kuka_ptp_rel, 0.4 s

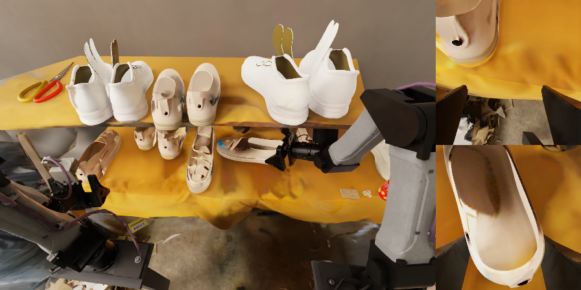R joints 9 125 44 47 -49 -25, 391 -129 26, 42 83 -36, 89 -45 -2, 72. L joints 68 89 8 27 50 43, 187 464 32, 86 6 -51, 10 -99 5, 86. Camera -80 -5 609, 65 10 -76, 11 -99 -4

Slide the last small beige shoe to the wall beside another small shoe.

R: PTP_REL {A1 11.14, A2 -5.83, A3 -17.25, A4 22.42, A5 19.83, A6 14.14}
R: GRIP(30.9)
L: PTP_REL {A1 7.30, A2 9.60, A3 4.66, A4 7.52, A5 8.40, A6 -0.57}
L: GRIP(87.0)
